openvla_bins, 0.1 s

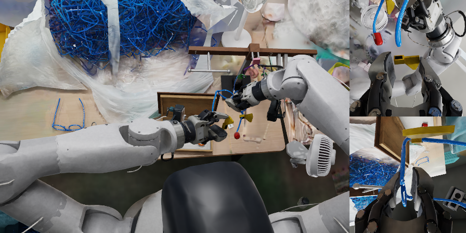R 185 -47 942, -56 23 80, -38 78 -49, 17. L 138 18 813, 87 -19 45, 6 -87 -48, 41. Camera 1144, 0 -34 -94

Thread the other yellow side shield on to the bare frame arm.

128 128 128 128 128 128 0 128 127 129 128 128 128 0
